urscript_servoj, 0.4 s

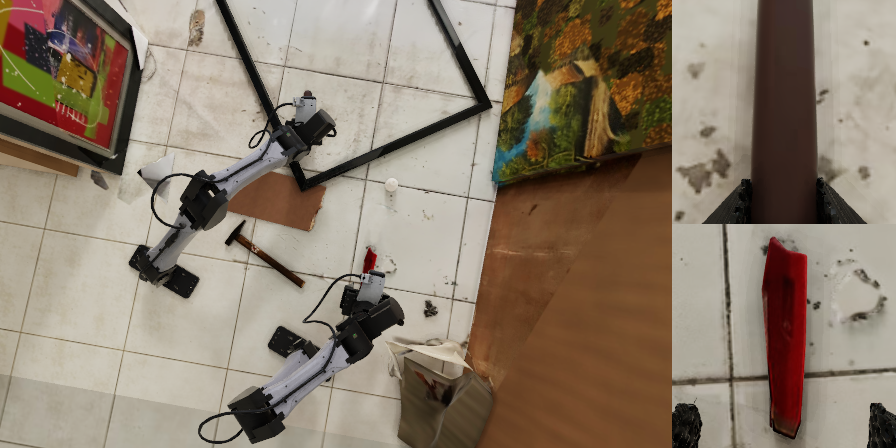R joints -26 64 43 -47 -19 -39, 241 -286 100, 46 14 -88, 28 -96 -1, 70. L joints -21 146 124 -44 -25 -43, 569 92 22, 50 27 -83, 46 -89 -1, 27. Camera 259 -185 1302, 8 4 -100, 50 -87 0
servoj([-0.4525, 1.1172, 0.7446, -0.8160, -0.3347, -0.6783]) # right
rq_move(64) # right
servoj([-0.3645, 2.5403, 2.1655, -0.7761, -0.4421, -0.7535]) # left
rq_move(182) # left

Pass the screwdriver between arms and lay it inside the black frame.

servoj([-0.3849, 1.2498, 0.5719, -0.4803, -0.3075, -0.5945]) # right
rq_move(63) # right
servoj([-0.3628, 2.5373, 2.1587, -0.7859, -0.4302, -0.7505]) # left
rq_move(255) # left
